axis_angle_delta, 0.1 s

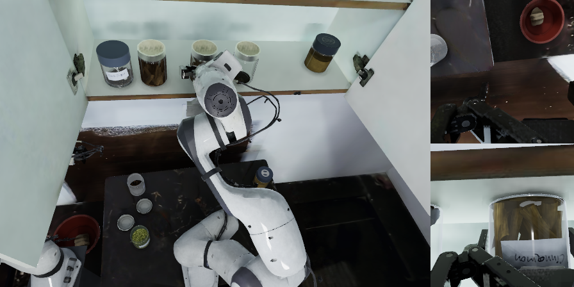R 420 -278 740, 88 3 -47, -3 100 0, 85. L 346 233 283, 0 0 -100, 1 100 0, 88. Camera -251 -199 1277, 57 -15 -81, -8 -99 12

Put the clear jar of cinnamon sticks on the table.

right position: 0.0 0.0 0.0; rotation: -0.05 -0.78 0.62 0.2; gripper: 6.0
left position: 0.0 0.0 0.0
